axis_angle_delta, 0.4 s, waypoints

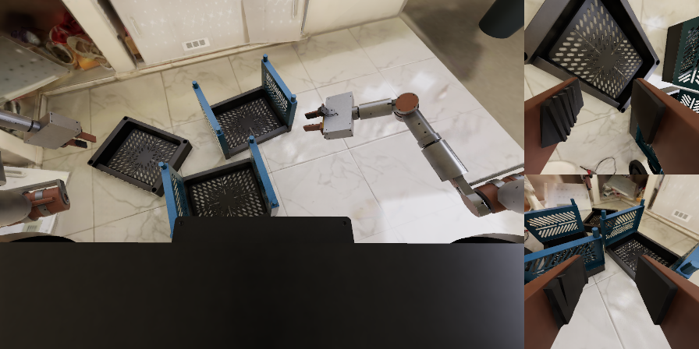R 600 -159 323, 15 85 -51, 98 -17 0, 44. L 567 667 246, 19 -36 -91, 26 -88 40, 44. Base. Head 0 68. Camera 154 -1 941, 37 1 -93, 0 -100 0

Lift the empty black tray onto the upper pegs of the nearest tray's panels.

right position: 0.0 0.0 0.0; rotation: 0.52 0.80 -0.31 0.1; gripper: 4.4
left position: 1.9 7.0 2.1; rotation: 0.65 -0.25 -0.72 29.5; gripper: 4.4
base: 0.0 0.0 0.0
head: 0.0 -0.1
